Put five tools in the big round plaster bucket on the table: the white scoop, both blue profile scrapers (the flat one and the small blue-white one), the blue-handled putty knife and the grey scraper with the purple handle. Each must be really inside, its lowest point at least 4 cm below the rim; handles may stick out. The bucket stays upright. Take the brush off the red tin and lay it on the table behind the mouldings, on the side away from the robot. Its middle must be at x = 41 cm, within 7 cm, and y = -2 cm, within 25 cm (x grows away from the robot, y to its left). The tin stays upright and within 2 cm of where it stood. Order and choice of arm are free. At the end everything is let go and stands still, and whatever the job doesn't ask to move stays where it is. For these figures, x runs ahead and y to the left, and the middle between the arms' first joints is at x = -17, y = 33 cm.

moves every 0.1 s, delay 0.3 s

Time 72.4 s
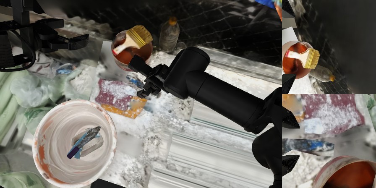C572 R501691320469593518551500586057e569599253 L449628349553557564581490442109e365601247

R502500502501500499484
R501500500501500500484
R500500500500500500484
R500500500500500500484
R499500500500500500484
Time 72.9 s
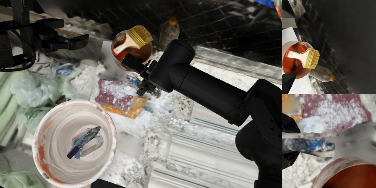C572 R500693320478597513551500586036e560597256 L449628349553557564581490442109e365601247

R500500500500500500492
R500500500500500500492
R500485500500500500492
R500469500
R499455502
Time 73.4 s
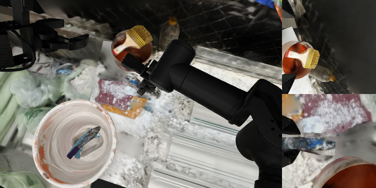C572 R500693320478597513551500586032e560596256 L449628349553557564581490442109e365601247

R498451501
R494451495
R490452491
R486455486
R484457484e499472500
